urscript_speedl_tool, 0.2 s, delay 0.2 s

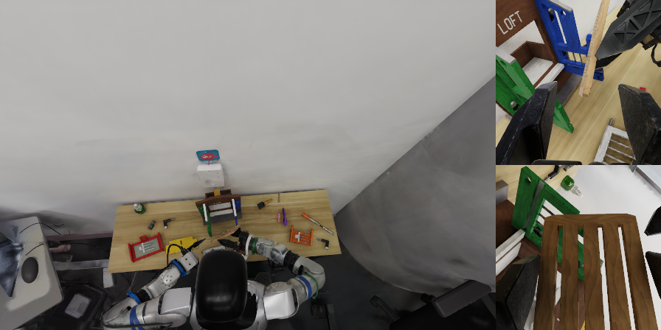R -69 1050 193, -94 21 28, -33 -76 -56, 76. L -132 1019 147, 68 31 67, 62 25 -74, 43. Camera 1205, 2 90 43, 100 -2 0

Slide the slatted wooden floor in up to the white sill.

speedl(in_tool([0.001, -0.001, -0.001, 0.00, 0.00, 0.00]), a=5) # right
rq_move(147) # right
speedl(in_tool([0.001, -0.002, -0.001, -0.02, -0.01, 0.05]), a=5) # left
rq_move(115) # left
